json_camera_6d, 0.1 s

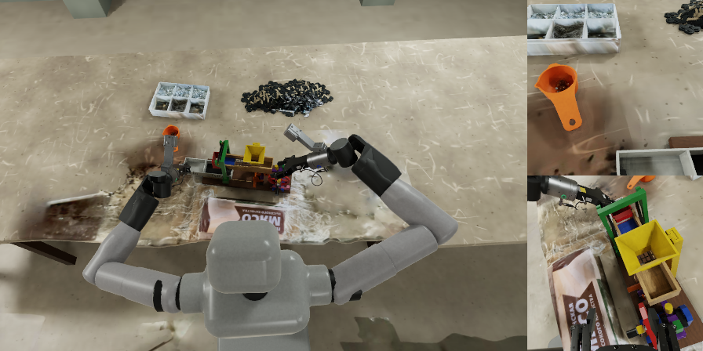R 52 -23 1093, -74 20 64, 41 -62 67, 63. L -335 -45 1291, 8 -28 96, 99 10 -6, 3. Camera 1145, -1 -48 -88
{"right": {"position": [0.052, -0.023, 1.093], "rotation": [-0.531, -0.757, -0.380, 0.407, -0.621, 0.669], "gripper": 0.063}, "left": {"position": [-0.335, -0.045, 1.291], "rotation": [0.083, -0.956, -0.282, 0.993, 0.103, -0.058], "gripper": 0.003}}

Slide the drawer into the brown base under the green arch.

{"right": {"position": [0.052, -0.022, 1.093], "rotation": [-0.531, -0.757, -0.380, 0.407, -0.621, 0.670], "gripper": 0.064}, "left": {"position": [-0.319, -0.042, 1.290], "rotation": [0.083, -0.956, -0.282, 0.993, 0.104, -0.061], "gripper": 0.000}}
